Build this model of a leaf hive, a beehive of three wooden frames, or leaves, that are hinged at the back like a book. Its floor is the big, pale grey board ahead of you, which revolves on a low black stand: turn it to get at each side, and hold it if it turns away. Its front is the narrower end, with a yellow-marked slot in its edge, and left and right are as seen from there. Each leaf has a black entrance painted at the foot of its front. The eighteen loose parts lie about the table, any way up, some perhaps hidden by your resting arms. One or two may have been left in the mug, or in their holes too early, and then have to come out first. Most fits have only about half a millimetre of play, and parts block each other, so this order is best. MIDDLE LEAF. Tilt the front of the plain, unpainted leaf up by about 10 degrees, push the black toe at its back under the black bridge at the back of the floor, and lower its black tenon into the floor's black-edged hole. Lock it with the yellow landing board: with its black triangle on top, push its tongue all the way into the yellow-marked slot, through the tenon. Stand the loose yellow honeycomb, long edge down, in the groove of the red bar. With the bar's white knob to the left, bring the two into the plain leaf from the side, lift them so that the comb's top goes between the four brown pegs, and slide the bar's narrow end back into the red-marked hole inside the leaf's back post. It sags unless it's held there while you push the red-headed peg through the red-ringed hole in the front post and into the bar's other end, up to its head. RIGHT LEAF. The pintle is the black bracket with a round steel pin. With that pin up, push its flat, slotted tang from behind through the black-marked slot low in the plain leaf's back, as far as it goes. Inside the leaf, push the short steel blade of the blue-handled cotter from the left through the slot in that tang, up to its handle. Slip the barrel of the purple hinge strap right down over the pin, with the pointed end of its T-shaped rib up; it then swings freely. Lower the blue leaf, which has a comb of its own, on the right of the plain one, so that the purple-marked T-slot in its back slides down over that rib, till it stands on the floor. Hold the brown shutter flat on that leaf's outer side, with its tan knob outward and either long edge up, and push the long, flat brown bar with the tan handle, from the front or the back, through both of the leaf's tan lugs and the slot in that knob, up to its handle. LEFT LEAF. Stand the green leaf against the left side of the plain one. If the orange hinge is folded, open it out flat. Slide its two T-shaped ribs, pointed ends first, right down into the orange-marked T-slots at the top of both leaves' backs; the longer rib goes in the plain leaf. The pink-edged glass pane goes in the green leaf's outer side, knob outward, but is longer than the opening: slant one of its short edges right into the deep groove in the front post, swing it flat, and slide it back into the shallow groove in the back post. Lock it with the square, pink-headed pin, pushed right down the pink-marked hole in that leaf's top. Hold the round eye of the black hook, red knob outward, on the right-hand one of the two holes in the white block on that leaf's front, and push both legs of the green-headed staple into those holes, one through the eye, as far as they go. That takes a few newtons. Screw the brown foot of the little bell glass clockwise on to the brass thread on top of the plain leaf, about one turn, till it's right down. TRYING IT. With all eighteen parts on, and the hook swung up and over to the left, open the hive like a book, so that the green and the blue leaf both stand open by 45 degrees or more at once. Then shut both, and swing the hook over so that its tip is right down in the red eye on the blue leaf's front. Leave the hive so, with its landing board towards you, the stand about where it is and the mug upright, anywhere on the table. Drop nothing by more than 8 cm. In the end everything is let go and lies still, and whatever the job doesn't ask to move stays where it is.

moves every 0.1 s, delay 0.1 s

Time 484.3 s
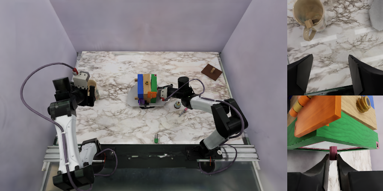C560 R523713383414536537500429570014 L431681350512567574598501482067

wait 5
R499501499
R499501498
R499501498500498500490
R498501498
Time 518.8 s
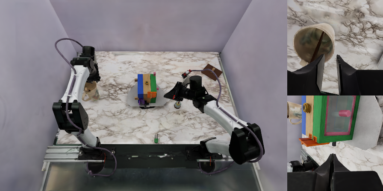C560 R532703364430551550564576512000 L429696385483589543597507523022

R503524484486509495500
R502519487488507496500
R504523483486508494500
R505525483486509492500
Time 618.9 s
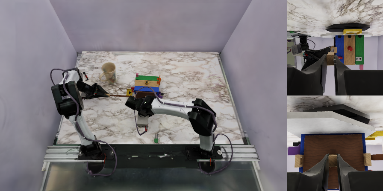C560 R505718363504586551400501506014 L446717372569572496507500600011

L502498499
L502498498
L503498498
hold
L501500501500499500490
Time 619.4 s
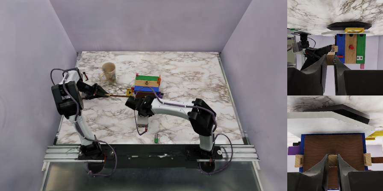C560 R505718363503586551400500506014 L446716371570571494507502600011

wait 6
L502500500
L503500500500500499490
L503500500
L504500500
L505500500
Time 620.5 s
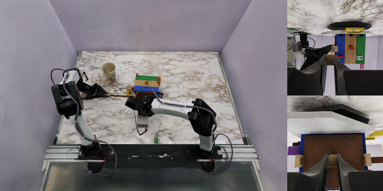C560 R505718364503586551400500506014 L446716371570571494507502600011

L507500500
L507501500
L507501500
L509501499
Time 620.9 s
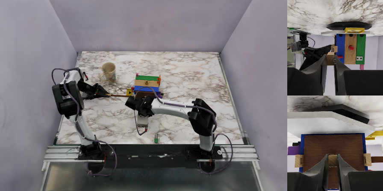C560 R505718364503586551400500506014 L448716371570571493506503600011

L510500499
L510500499
L510499500503501501490
L510498500503501501490
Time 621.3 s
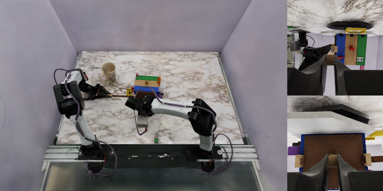C560 R505718363503586551400500506014 L450717371571570493506504600011

L511498500503501501490
L512498500503501501490
L510498500503501501490
L511498500503501501490
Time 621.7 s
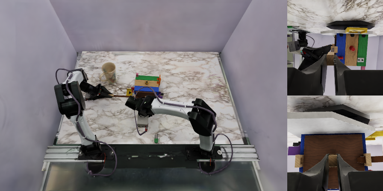C560 R505718363504586551400501506014 L452716371571570492506504600011

L513498500503501501490
L511498500503500501490
L512498500504501501490
L513499500503501501490
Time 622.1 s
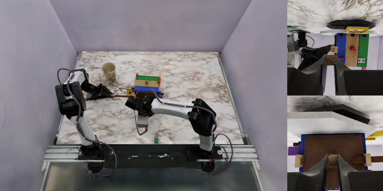C560 R505718363504586551400501506014 L454716371571570493506504600011

L512499500503501500490
L512499500503501500490
L512499500503501500490
L511498500504501501490
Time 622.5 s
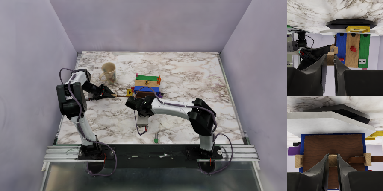C560 R505718363504586551400501506014 L457716370571570492506504600011

L510498500504501501490
L508499500503501501490
L505499500503501501490
L503499500503501501490
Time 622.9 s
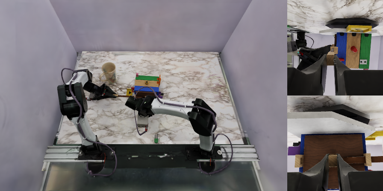C560 R505718363504586551400501506014 L459716370571570492507505600011

L502499500503501500490
L502499500504501500490
L501499501503501501490
L501499501503501501490
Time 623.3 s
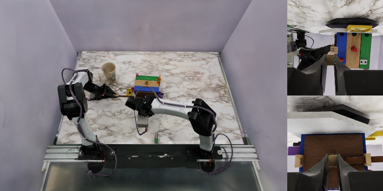C560 R505718364503586551400500506014 L460716370571570493507504600011

hold
L498499500
L497499500
L497500500
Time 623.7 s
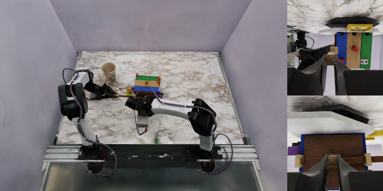C560 R505718364503586551400500506014 L460716370571570493507502600011

L498500500
L498500500
L498500500
L498500500
L498500500
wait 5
L499501500500499500490
L500501499500498501490
L501501499
L502501499
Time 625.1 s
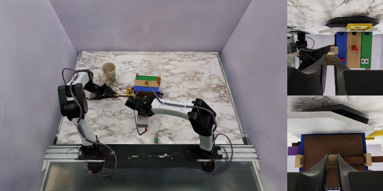C560 R505718364503586551400500506014 L460716370570571495508500600011

L503501499498497501490
L505502499498497501490
L507502499498497500490
L508502500
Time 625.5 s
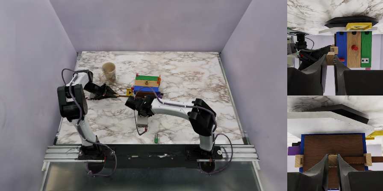C560 R505718364503586551400500506014 L460715370570572496506499600011

L510503500
L511503501
L513502501
L513502501
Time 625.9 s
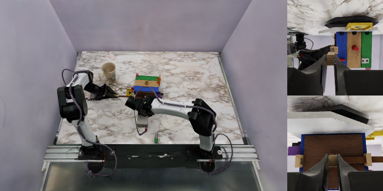C560 R505718363503586551400500506014 L461715370570572496506500600011

L513502501
L513502501
L515503501
L517503501
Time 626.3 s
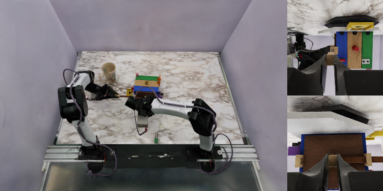C560 R505718363503586551400500506014 L462715370569572496505500600011

L516502501
L516502501
L517502502
L517502502
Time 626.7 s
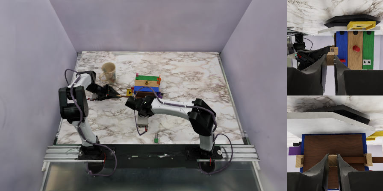C560 R505718363504586551400501506014 L464715369569572497505500600011

L500500500500500500490
R498499501 L500500500
R498499501
R498499501
R498499501 L502500499
R498499501 L503500499
R498500501 L505500499
R498499501 L506500500
R498499500 L508500500
R498499500 L510501500
R498500501 L513501500
R498500500 L516501500
R498500500 L516501500
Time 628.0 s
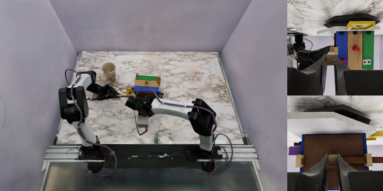C560 R506718363504586551400501506014 L464715370569573497505499600011

R498500500 L518501500
R498500500 L521501500
R498499501 L500500500500500500490
R498500500
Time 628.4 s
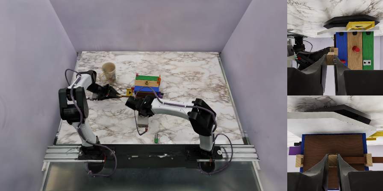C560 R506718363504586551400501506014 L464715370567574498505498600011

R497500500
R498500500
R498499500
R498500500
R498500501 L503500500
R498500500 L504500500
R498500500 L505500500500501499490
R498500501 L507500500
R498500500 L507500500
R498499500 L508500500
R498499500 L509500500
R498500501 L509500500
R498500500 L510500500
R498499500 L511500500
R498499500 L511500500
R498500500 L512500500
R498500500 L513500500499501499490
R498499500 L513500500
R498499501 L514500500
R498500501 L515500500
R498499500 L515500500
R498499500 L515500500
R498499501 L515500500
R498499501 L515500500
R498499500 L515500500
R498499500 L515500500
R498499500 L515500500
R498500500 L515500500
R498500501 L514500500499502499508
R498499501 L514500500
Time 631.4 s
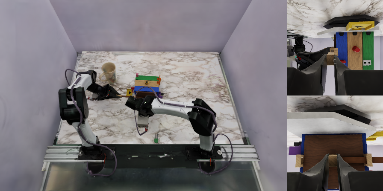C560 R506718363504586551400501506014 L464715370567574498505498600011

R498499500 L515500500
R498500500 L515500500
R498499500 L515500500
R498500500 L516500500
R498500500 L517500500498501499500
R498499500 L518500500
R498500501 L520500500498500498500
R498500500 L521500500
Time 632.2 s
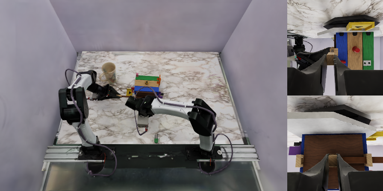C560 R506718363504586551400501506014 L464716369567575498505499600012

R498500500 L522500500498500497500
R498500500 L523500499498500497500
R498500500 L524499499498500496500
R497500500 L526499499498500496500
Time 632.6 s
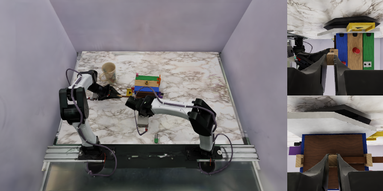C560 R506718363504586551400501506014 L465716370566575497505499600012

R497500500 L527499499498500495500
R497499500 L528499499498500495500
R497500500 L530499499498500495500
R497500500 L531498499498500494500
